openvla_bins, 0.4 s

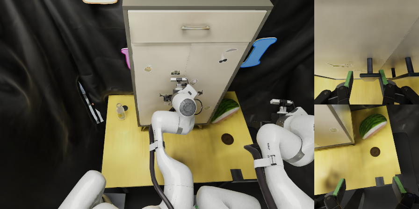R 519 98 932, 0 6 100, 100 6 0, 89. L 99 -48 1091, -7 -18 98, 100 -4 6, 52. Camera 1443, 3 -54 -84

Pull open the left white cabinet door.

97 107 147 131 125 124 157 129 128 128 128 128 129 1
